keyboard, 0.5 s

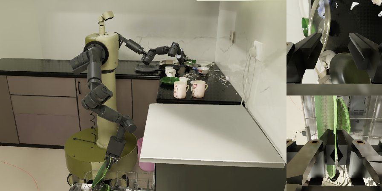R -212 941 1311, -33 94 3, 94 33 -10, 3. L 370 505 2226, 35 59 72, -26 80 -54, 40. Camera 1431, 0 34 94, 100 0 0

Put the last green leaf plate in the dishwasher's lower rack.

R> a2 f25 s14 l1 x3
